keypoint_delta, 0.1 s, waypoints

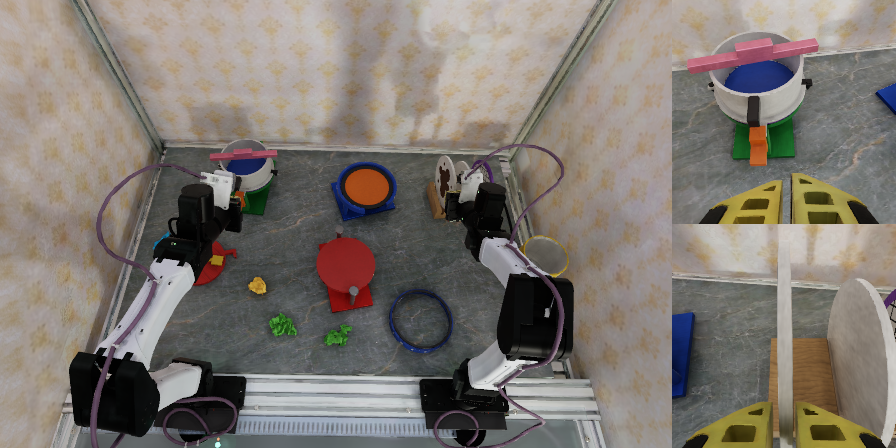R 331 851 584, -9 50 86, 99 -1 11, 6. L -228 771 505, 13 54 83, 99 0 -16, 0. Camera 995, 2 87 50, 100 -2 0

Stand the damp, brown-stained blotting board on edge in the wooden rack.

R507501502506501500495501499 L500500500
